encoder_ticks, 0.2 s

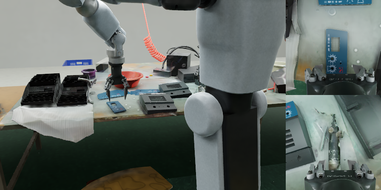R joints -26 30 -29 114 140 -7 86, 411 -294 79, 19 -13 -97, -59 -81 -1, 55. L joints -25 -51 93 -85 -156 41 -48, 491 199 51, 0 0 -100, -10 -99 0, 77. Camera -522 625 449, 82 -46 -32, -49 -87 0
1754,2395,1721,3346,3642,1965,3023,55,1759,1468,3109,1081,276,2519,1502,77

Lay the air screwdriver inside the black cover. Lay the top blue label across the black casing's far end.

1751,2410,1711,3309,3629,1951,3004,54,1765,1443,3131,1115,285,2520,1533,76
